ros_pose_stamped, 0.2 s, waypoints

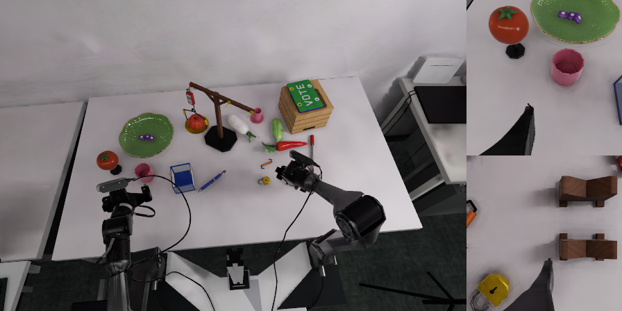R 259 -244 70, 28 -21 -94, -59 -80 1, 72. L 209 343 205, 73 18 -66, 22 -98 -2, 95. Camera -148 1 1034, 49 -1 -87, -7 -100 -3
right_pose: {position: {x: 0.2591, y: -0.2443, z: 0.0697}, orientation: {x: 0.935, y: -0.308, z: 0.169, w: 0.058}}
right_gripper: {position: 0.0720}
left_pose: {position: {x: 0.2087, y: 0.3425, z: 0.2048}, orientation: {x: -0.906, y: -0.094, z: -0.410, w: 0.054}}
left_gripper: {position: 0.0945}

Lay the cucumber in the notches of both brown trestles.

right_pose: {position: {x: 0.2861, y: -0.2395, z: 0.0747}, orientation: {x: 0.935, y: -0.307, z: 0.170, w: 0.056}}
right_gripper: {position: 0.0719}
left_pose: {position: {x: 0.2087, y: 0.3418, z: 0.2052}, orientation: {x: -0.907, y: -0.093, z: -0.408, w: 0.051}}
left_gripper: {position: 0.0954}
